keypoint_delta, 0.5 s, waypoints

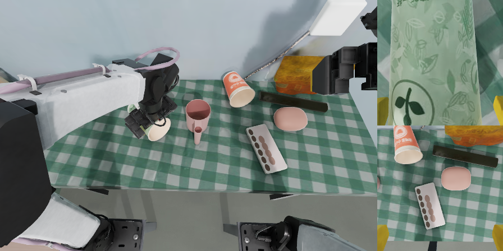R 284 250 215, 1 89 46, 100 0 -2, 94. L -117 497 278, -16 97 20, 71 -3 70, 94. Camera 549, 0 89 46, 100 0 0

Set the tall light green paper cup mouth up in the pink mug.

R500500500 L495515503503504496494498491
